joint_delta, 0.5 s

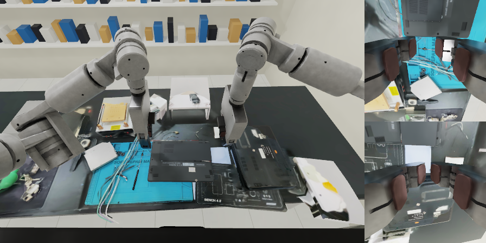R joints -8 78 16 -80 69 102 -28, 502 -186 135, 17 -7 -98, 99 1 17, 22. L joints -144 -97 149 -87 -47 118 15, 490 154 134, 0 4 -100, -100 0 0, 49. Torso joints 338. Base. Camera 62 1 786, 64 0 -77, 0 -100 0

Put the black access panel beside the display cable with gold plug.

R443536466549439445522505 L569487526542583447553499 B500500501
